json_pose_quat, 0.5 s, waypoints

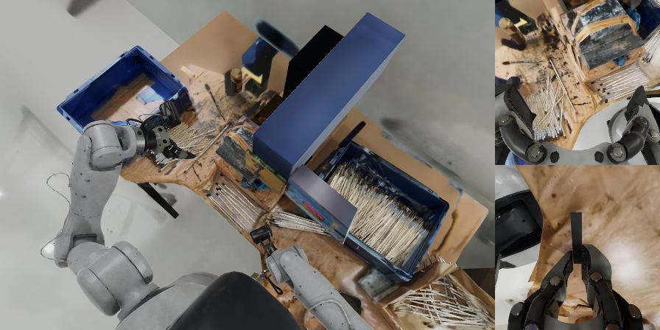R 307 18 12, 5 13 -99, 94 -34 0, 10. L 359 446 294, 76 -30 -57, -37 -93 -1, 121. Camera 180 28 1205, 25 23 -94, 69 -72 0
{"right": {"position": [0.307, 0.018, 0.012], "rotation": [0.040, -0.817, -0.573, -0.056], "gripper": 0.010}, "left": {"position": [0.359, 0.446, 0.294], "rotation": [0.086, 0.870, -0.170, 0.455], "gripper": 0.121}}

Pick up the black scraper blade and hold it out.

{"right": {"position": [0.307, 0.017, 0.061], "rotation": [0.040, -0.817, -0.573, -0.055], "gripper": 0.000}}
